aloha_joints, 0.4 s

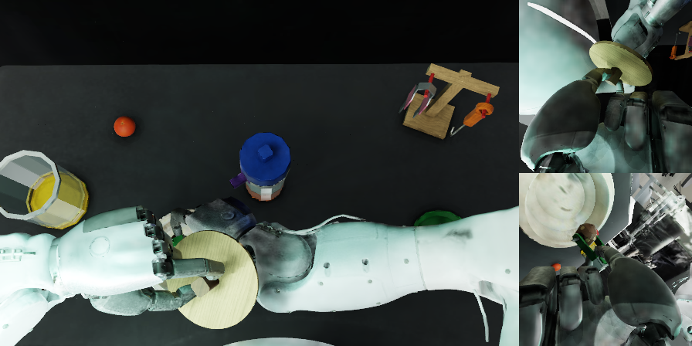R joints 91 -20 -26 108 -69 -26 -34, 328 152 138, -14 59 -80, -99 -16 6, 10, tips -46 -83 194, -46 -102 195, -26 -72 102, -8 -80 92, 10 -87 83. L joints 139 -90 -41 135 -82 2 33, 253 85 378, -17 -66 -73, 61 -66 45, 16, tips -41 85 190, -43 112 191, -23 77 100, -6 82 91, 13 89 80. Camera 243 18 951, 24 -1 -97, -3 -100 0
[2.425, -1.571, -0.718, 2.357, -1.429, 0.031, 0.580, 0.16, -0.041, 0.085, 0.190, -0.043, 0.112, 0.191, -0.023, 0.077, 0.100, -0.006, 0.082, 0.091, 0.013, 0.089, 0.080, 1.583, -0.343, -0.445, 1.879, -1.204, -0.452, -0.594, 0.11, -0.046, -0.083, 0.194, -0.046, -0.102, 0.195, -0.026, -0.072, 0.102, -0.008, -0.080, 0.092, 0.010, -0.087, 0.083]

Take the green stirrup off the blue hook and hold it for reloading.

[2.415, -1.581, -0.725, 2.299, -1.427, 0.043, 0.563, 0.00, -0.041, 0.085, 0.190, -0.043, 0.112, 0.191, -0.023, 0.077, 0.100, -0.006, 0.082, 0.091, 0.013, 0.089, 0.080, 1.584, -0.343, -0.446, 1.880, -1.204, -0.452, -0.594, 0.00, -0.046, -0.083, 0.194, -0.046, -0.102, 0.195, -0.026, -0.072, 0.102, -0.008, -0.080, 0.092, 0.010, -0.087, 0.083]
